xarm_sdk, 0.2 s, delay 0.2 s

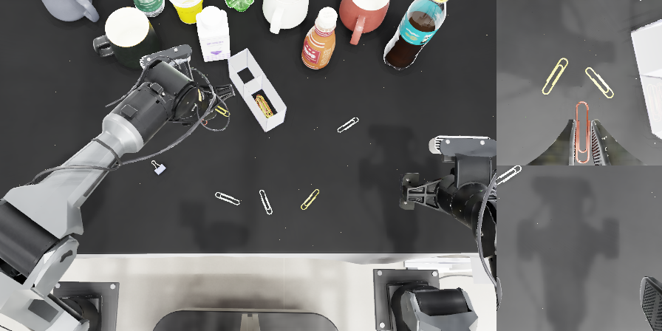R 197 -312 151, 41 -2 -91, -3 -100 1, 98. L 353 74 97, 23 -10 -97, 24 -96 16, 9. Camera 54 -5 893, 24 -1 -97, -3 -100 0
right.set_servo_cartesian([197.4, -311.6, 151.1, 179.6, -24.2, -1.7])
right.set_gripper_position(844)
left.set_servo_cartesian([353.5, 73.7, 97.3, 170.6, -11.5, 15.9])
left.set_gripper_position(80)

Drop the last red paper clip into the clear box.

right.set_servo_cartesian([197.5, -311.6, 151.1, 179.6, -24.2, -1.7])
right.set_gripper_position(846)
left.set_servo_cartesian([370.5, 16.0, 118.0, 168.2, -13.7, 19.1])
left.set_gripper_position(41)
